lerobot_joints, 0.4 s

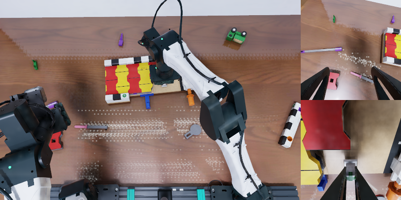R joints 33 141 128 -78 1 25, 405 -4 57, 0 -2 -100, 11 -99 2, 13. L joints 18 48 46 -43 0 0, 243 339 213, 68 25 -69, 33 -94 -1, 68. Camera 54 30 794, 35 2 -93, 0 -100 -2
{"right_j1.pos": 32.7, "right_j2.pos": 141.1, "right_j3.pos": 128.0, "right_j4.pos": -77.5, "right_j5.pos": 0.5, "right_j6.pos": 25.2, "right_grip.pos": 15, "left_j1.pos": 18.5, "left_j2.pos": 48.1, "left_j3.pos": 45.6, "left_j4.pos": -42.6, "left_j5.pos": 0.4, "left_j6.pos": 0.5, "left_grip.pos": 74}

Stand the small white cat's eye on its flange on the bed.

{"right_j1.pos": 32.6, "right_j2.pos": 140.6, "right_j3.pos": 126.6, "right_j4.pos": -76.6, "right_j5.pos": 0.0, "right_j6.pos": 25.1, "right_grip.pos": 0, "left_j1.pos": 18.5, "left_j2.pos": 48.1, "left_j3.pos": 45.6, "left_j4.pos": -42.6, "left_j5.pos": 0.4, "left_j6.pos": 0.5, "left_grip.pos": 75}
